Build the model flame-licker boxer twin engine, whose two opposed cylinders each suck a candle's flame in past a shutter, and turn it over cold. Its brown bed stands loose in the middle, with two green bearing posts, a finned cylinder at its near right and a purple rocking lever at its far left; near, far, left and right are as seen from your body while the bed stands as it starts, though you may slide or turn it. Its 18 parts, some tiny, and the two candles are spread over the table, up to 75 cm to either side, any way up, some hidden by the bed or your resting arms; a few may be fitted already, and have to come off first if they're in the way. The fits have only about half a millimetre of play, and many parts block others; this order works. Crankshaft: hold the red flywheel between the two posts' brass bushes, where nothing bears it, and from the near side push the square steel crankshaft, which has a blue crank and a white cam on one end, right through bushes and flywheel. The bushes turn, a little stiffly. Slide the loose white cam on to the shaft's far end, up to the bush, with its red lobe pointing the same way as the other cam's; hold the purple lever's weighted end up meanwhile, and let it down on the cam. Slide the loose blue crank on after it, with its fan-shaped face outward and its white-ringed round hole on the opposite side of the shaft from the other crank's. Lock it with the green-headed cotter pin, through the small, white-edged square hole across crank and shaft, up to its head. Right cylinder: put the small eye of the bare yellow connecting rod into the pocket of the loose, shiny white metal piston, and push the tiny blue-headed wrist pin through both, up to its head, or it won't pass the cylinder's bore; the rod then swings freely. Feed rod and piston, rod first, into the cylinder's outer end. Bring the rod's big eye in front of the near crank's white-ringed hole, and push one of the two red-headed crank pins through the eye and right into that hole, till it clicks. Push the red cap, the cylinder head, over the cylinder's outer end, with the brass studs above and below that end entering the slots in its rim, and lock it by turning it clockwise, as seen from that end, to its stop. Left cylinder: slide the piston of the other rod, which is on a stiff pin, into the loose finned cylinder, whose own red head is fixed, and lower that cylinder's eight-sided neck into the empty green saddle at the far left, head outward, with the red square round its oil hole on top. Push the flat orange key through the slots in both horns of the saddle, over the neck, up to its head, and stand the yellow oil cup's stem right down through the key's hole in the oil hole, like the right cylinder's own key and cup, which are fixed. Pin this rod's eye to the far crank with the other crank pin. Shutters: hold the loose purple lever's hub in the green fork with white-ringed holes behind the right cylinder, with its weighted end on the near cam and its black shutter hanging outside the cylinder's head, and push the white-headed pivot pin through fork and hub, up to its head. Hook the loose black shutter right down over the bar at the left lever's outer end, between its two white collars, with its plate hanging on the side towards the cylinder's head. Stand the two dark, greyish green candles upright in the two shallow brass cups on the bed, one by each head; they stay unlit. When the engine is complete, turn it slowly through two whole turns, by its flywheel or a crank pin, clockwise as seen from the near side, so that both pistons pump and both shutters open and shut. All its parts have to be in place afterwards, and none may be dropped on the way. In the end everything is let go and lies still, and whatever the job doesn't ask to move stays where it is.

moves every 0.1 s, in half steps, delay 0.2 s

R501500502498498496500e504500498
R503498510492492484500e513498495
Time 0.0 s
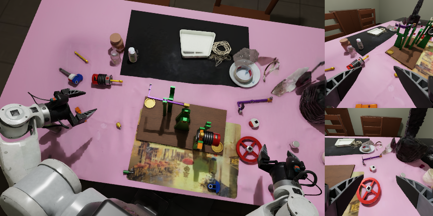C571 R602702276523558578597497474079e528699189 L430702324567558547556501417080e403686220

R506496520485482467500e526496489
R506492529478472453500e541494483
R504492534470464439500e551490478
R500490538466456427500e560484473
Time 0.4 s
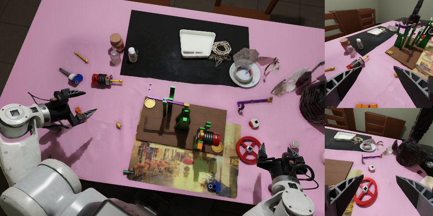C571 R602702279525560576597480484079e532698187 L430702324567558547556501417080e403686220

R494496539461448421500e566478467
R483506536456442417500e573472466
R476518531453436414500e574466464
R468534521448430414500e574460464
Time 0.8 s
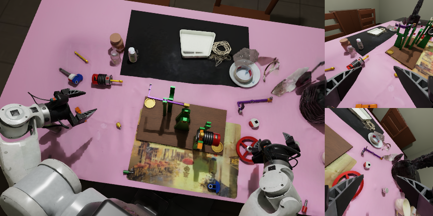C571 R600702287532563570571435526079e543695182 L430702324567558547556501417080e403686220

R465548507446428418500e572456465
R465562489444430423500e567452465
R469572471442432429500e561450466
R477578456441436436500e556448468
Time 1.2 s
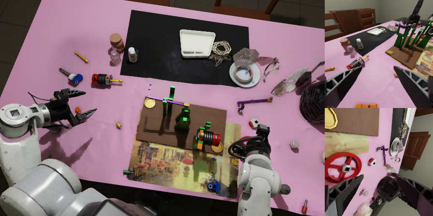C571 R591712291538568563491435575079e558686174 L430702324567558547556501417080e403686220

R486576444446442445500e549450472
R495568439451450454500e541454474
R501558438458460463500e532460479
R508540451470472473500e524468485
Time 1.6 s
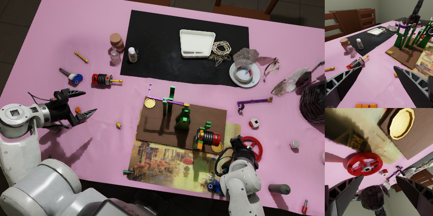C571 R585728281541575552439480576079e567678169 L430702324567558547556501417080e403686220

R508524469482484482500e515480490
R507508487492494493500e505492497
R504500498
R504498500
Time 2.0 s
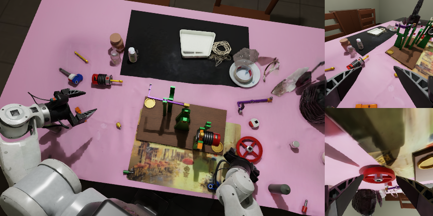C571 R585734274544577547427500568079e570673167 L430702324567558547556501417080e403686220

hold
hold
R503498501500500500460
R503498501500500500460
R502498499500500500460
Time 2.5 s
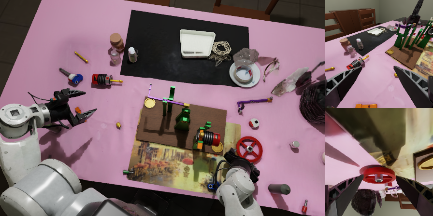C571 R586734274544577547427500569073e570673167 L430702324567558547556501417080e403686220

R502500499500500500473
R502500499500500500486
hold
hold
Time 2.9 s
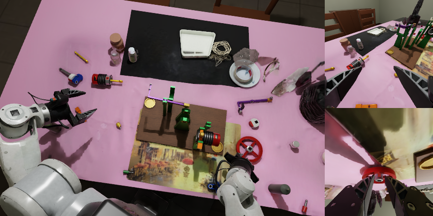C571 R586734274544577547427500569021e570673166 L430702324567558547556501417080e403686220

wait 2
R508508507
R514514513500496500500
R516518517
R516518517
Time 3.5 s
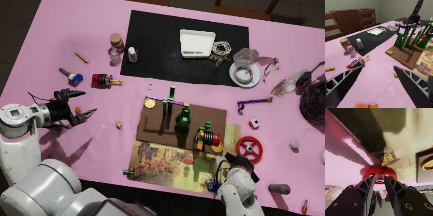C571 R587735275543577547426500568021e571673167 L430702324567558547556501417080e403686220

R510516515
R505510513
R502506508
R501502506
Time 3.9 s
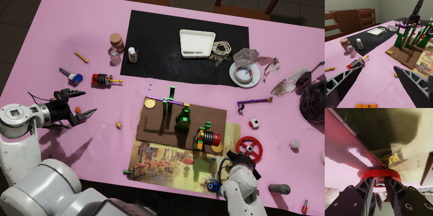C571 R590738277543577547426500567021e570674169 L430702324567558547556501417080e403686220

R500500504
R497500504
R497500504500500500480
R497500504500500500480
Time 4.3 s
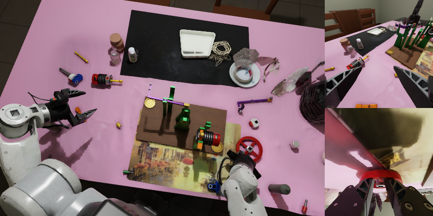C571 R590739278543577547426500567021e570675169 L430702324567558547556501417080e403686220

R499500503500500500492
R498500501500500500492
R498500501500500500492
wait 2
R498492501
R498484501
R499468503
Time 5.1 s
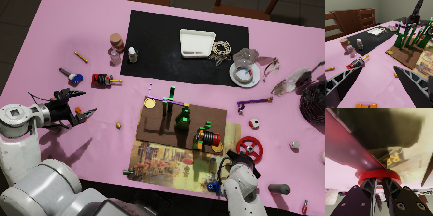C571 R590739278543577547426500568009e570675170 L430702324567558547556501417080e403686220

R504456503
R505468504
R506484503
R505494502
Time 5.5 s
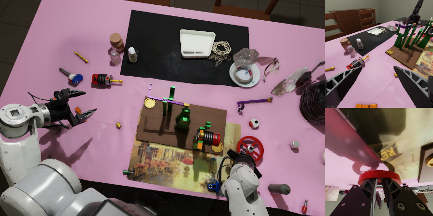C571 R589733278542577547426500567009e571674169 L430702324567558547556501417080e403686220

R504494503
R504496503
R504496503
R504496503
R504496503
R504496503
R503496501
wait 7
R500482509505510509492
R502464517509520518492
R499454528514524522492
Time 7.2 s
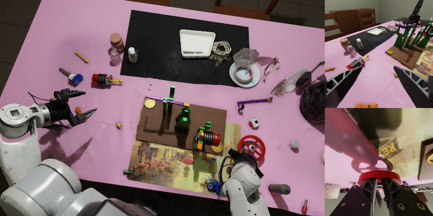C571 R590732278542578546428498570009e571674170 L430702324567558547556501417080e403686220

R497454529514522522492
R493454531514522522492
R493454531514524522492
R489454531512524523492
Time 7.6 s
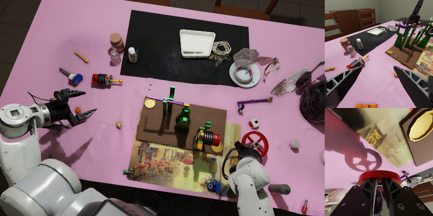C571 R591723282538580546443482580009e570677174 L430702324567558547556501417080e403686220

R489454531512524523492
R488452533514522522492
R485454532514522522492
R489472522509514513492e505498522
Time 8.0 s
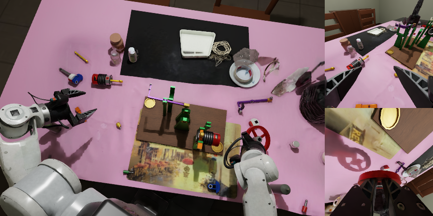C571 R589714287533582546462467586009e568680180 L430702324567558547556501417080e403686220

R492488511505504504492e510492506
hold
hold
hold
